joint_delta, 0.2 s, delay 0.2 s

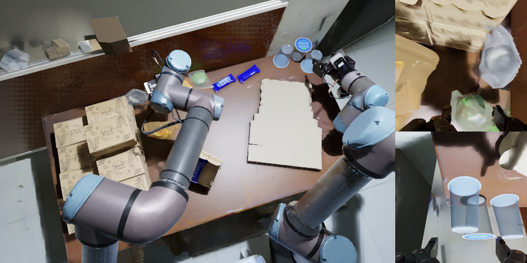R joints 41 -56 114 -196 -49 -30, 667 -600 123, 87 0 -50, -1 100 0, 79. L joints 55 -48 71 -108 -72 47, 714 70 64, 10 29 -95, 98 12 14, 62. Camera 215 66 1146, 28 -9 -95, -30 -96 0

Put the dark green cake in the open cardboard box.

R500500500500500500501 L502504506489500503501
